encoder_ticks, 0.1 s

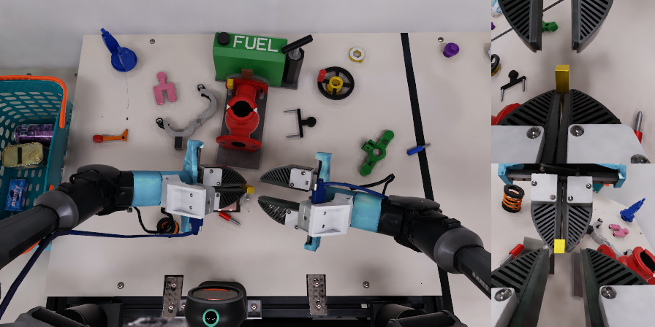R joints 7 87 -22 -79 -58 2, 234 -49 114, 28 88 -38, 88 -8 46, 27. L joints -20 97 -35 86 -50 -10, 248 3 83, 13 -86 -50, -90 12 -43, 3. Camera 106 -15 709, 28 1 -96, 0 -100 -1
2130,3035,1801,1152,1383,2071,27,1817,3152,1645,3024,1480,1937,3

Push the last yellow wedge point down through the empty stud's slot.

2110,3003,1822,1137,1390,2089,27,1820,3151,1646,3031,1500,1929,0
